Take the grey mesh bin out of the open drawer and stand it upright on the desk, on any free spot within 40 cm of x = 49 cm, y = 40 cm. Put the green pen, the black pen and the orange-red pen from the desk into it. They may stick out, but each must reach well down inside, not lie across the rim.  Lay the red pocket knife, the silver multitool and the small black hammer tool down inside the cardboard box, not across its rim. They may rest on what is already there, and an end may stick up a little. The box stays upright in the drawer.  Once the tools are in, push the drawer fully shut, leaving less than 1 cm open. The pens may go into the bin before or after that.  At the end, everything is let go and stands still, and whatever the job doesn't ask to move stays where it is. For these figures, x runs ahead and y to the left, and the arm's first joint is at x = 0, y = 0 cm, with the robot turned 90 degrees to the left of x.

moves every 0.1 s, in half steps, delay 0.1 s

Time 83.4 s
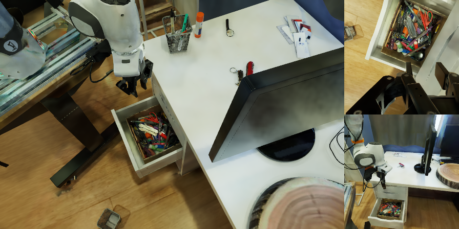C562 R473657359503600495570502571039e431494376

R644402572506562502500
R663438564505558503500
R676468551504554505500
R686488543501552506500
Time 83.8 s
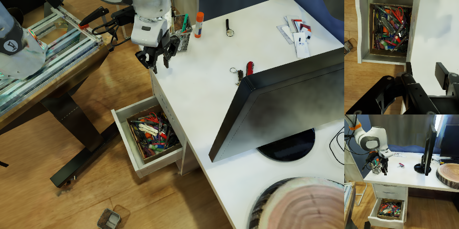C562 R493641369504600499588498548039e421488387

R692500541498550506500
R695506548498550506500
R698506554498550506500
R699504560501550506500
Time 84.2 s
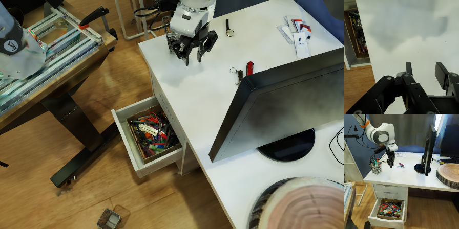C562 R519639373502600499596498527039e431496392

R701502561501550506500
R702502562502550504500
R694508560502548504500
R685514559502546504500
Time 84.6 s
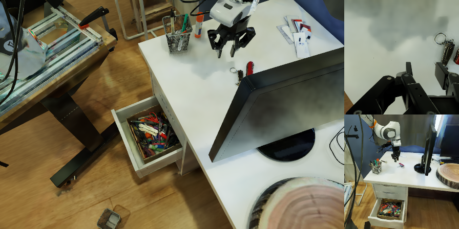C562 R546638379501600498600499503039e444512396

R657530555502542504500
R631544555503538502500
R591546551503528502500
R559544549503520502500
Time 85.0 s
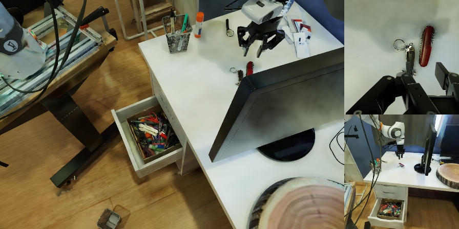C562 R565640381501600498599499485039e453530394

R534526548505514503500
R519506548505508503500
R512492548506506502500
R508484548506506502500
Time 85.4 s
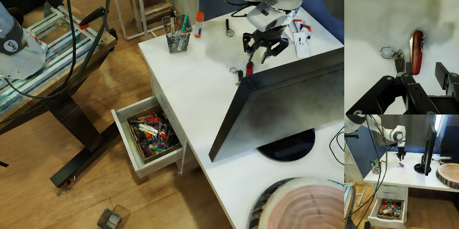C562 R572648381501600497598499478039e457543391

R503484547505506503500
R500486545507504504500
R500490538505502503500
R500498526
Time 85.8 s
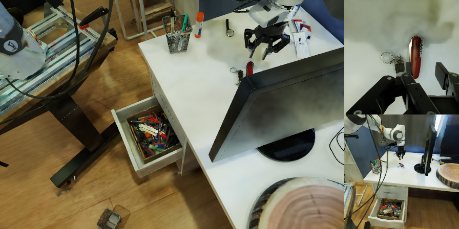C562 R572646385500600499597500476039e457544391

R499504513
R497506505
R498504499
hold
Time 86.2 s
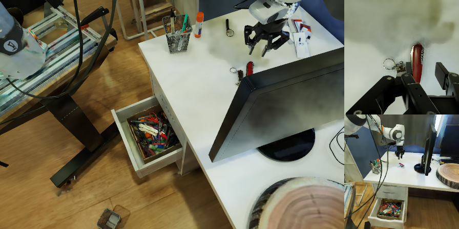C562 R572646388499600500597501476039e458545392

R500496496
R500496496
R500496496
R499496497
R499496497
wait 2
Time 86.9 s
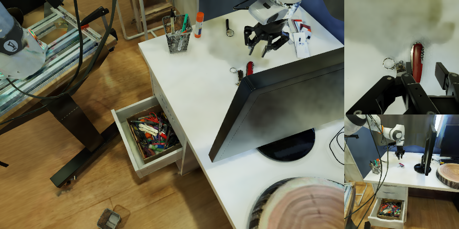C562 R572646387499600500597501476039e458545392

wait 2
R498512499500502500511
R496528495500504500511
R495546492500504500507
R495562490
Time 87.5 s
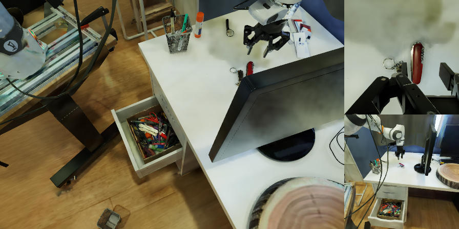C562 R572647387499600500597501476050e458545392

R499568490
R504568493
R508558495
R513550499
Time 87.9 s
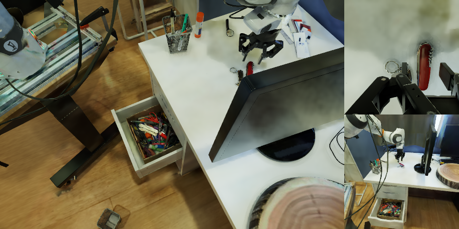C562 R570655386497600499597502475050e458549392

R516542501502502494500
R519538500502502494500
R516534501503502495500
R516532501
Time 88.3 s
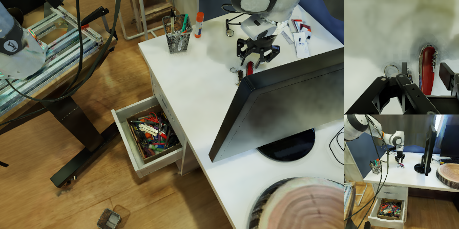C562 R570660386498600499597502475050e458552392

R516530501
R516528501
R516524501
R515520502
